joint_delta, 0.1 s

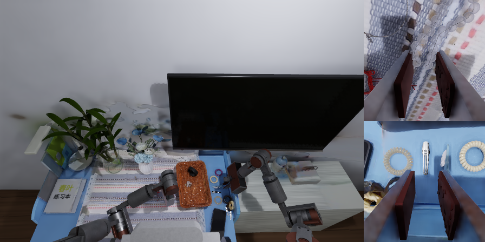R joints 139 -58 -115 -93 71 112 -52, 422 -293 103, 0 37 -93, 100 0 0, 19. L joints -117 -107 155 -88 -19 120 -3, 383 66 33, -4 10 -99, -94 -34 0, 19. Camera -51 -37 1222, 67 -1 -75, -2 -100 -1

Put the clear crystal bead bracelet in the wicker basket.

R501498501501501499500499 L494498496489494515500495
